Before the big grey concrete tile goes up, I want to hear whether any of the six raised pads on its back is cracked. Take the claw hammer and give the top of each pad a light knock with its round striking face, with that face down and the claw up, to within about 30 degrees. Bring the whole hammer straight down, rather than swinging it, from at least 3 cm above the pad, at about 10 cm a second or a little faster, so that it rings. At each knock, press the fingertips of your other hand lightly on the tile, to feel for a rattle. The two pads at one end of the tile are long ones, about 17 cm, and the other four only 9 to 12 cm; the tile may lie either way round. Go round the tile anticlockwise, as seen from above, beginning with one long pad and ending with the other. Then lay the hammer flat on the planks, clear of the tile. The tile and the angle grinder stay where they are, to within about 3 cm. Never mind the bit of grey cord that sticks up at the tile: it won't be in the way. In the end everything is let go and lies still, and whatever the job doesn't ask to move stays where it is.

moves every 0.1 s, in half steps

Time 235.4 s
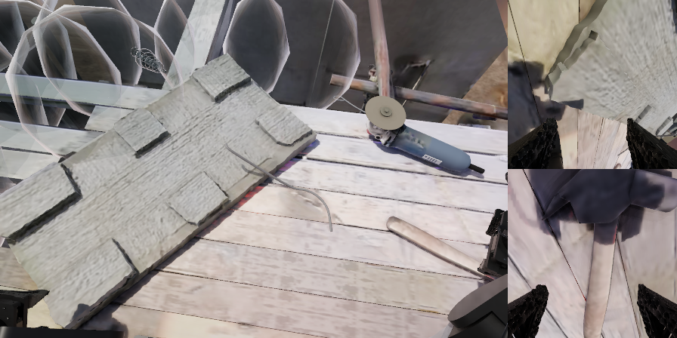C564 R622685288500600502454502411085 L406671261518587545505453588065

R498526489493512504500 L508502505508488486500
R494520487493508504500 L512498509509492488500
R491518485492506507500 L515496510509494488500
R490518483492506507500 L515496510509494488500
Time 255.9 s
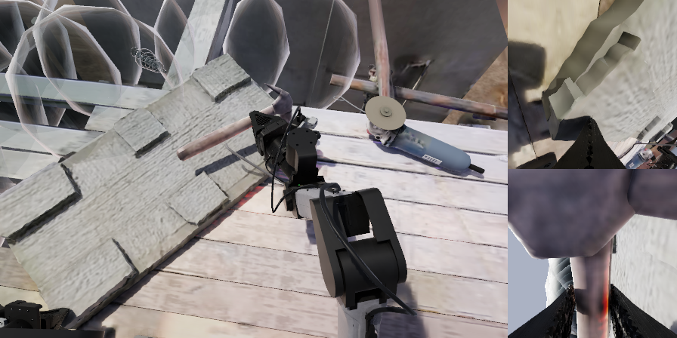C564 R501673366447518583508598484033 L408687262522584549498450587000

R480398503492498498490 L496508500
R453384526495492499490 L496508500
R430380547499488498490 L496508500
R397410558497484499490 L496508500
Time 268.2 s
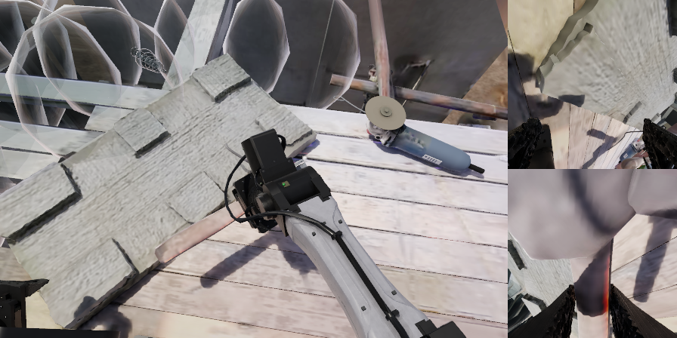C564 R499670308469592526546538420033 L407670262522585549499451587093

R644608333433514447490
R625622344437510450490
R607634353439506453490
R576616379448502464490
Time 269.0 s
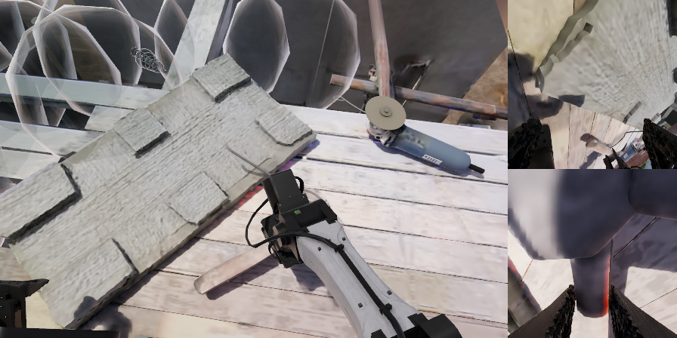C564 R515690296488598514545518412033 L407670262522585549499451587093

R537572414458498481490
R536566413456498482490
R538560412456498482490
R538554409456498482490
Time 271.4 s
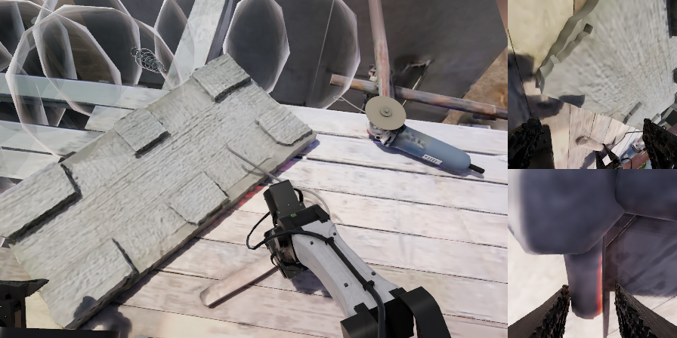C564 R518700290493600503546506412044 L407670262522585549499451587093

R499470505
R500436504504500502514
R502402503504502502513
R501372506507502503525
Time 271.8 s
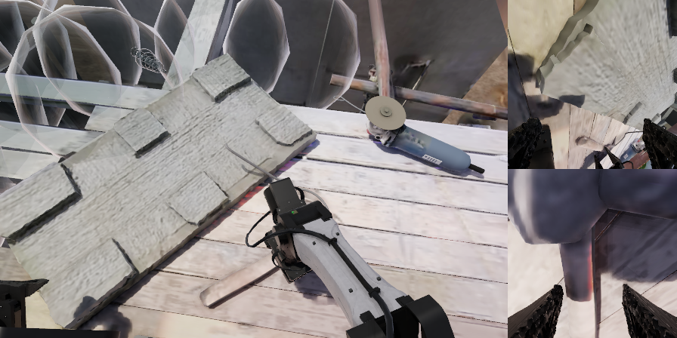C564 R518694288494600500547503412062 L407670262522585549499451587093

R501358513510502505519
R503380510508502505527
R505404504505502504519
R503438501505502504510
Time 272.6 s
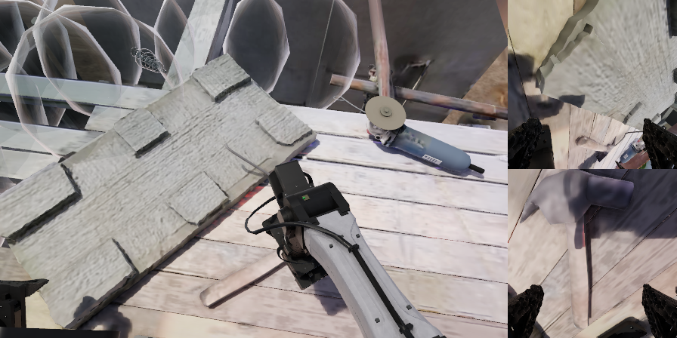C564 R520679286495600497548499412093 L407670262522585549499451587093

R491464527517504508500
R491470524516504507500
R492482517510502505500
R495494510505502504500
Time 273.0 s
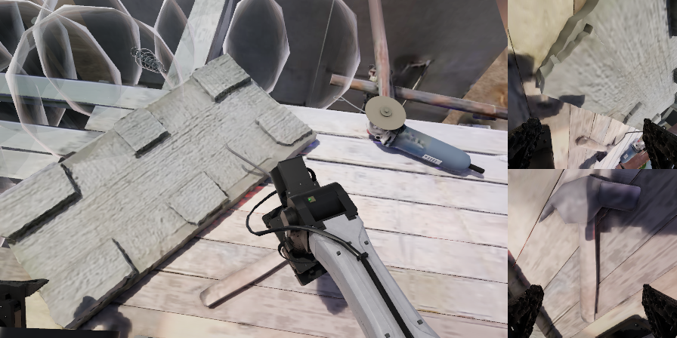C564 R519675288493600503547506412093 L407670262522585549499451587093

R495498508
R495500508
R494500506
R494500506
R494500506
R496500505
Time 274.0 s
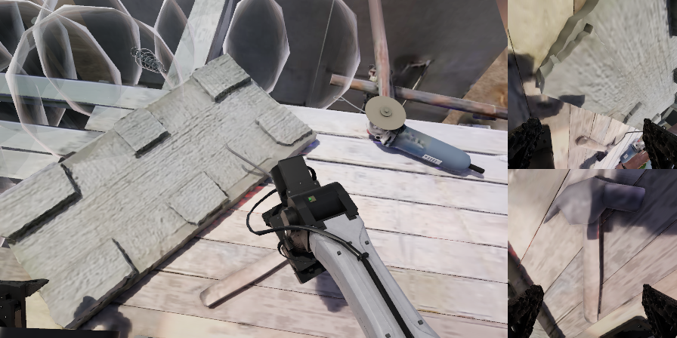C564 R519675289492600504547508412093 L407670262522585549499451587093

hold
hold
hold
hold
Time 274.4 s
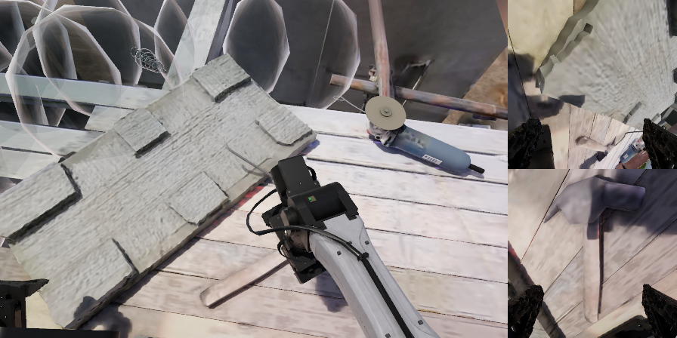C564 R519675289492600504547508412093 L407670262522585549499451587093

hold
hold
hold
hold
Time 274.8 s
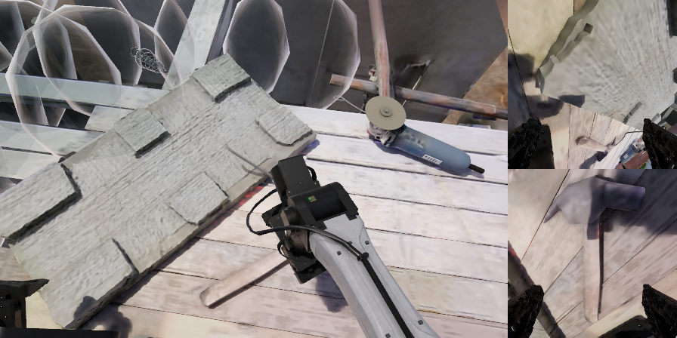C564 R519675289492600504547508412093 L407670262522585549499451587093

hold
hold
hold
hold
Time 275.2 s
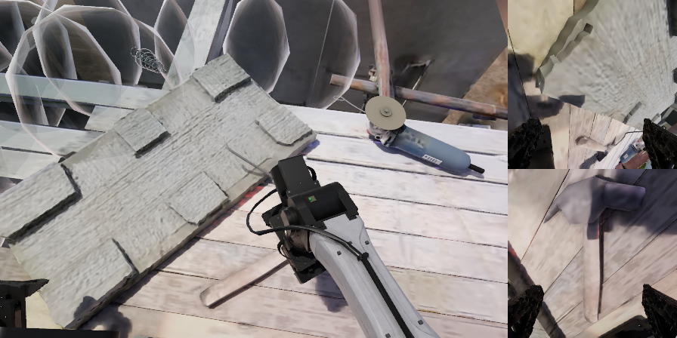C564 R519675289492600504547508412093 L407670262522585549499451587093

done
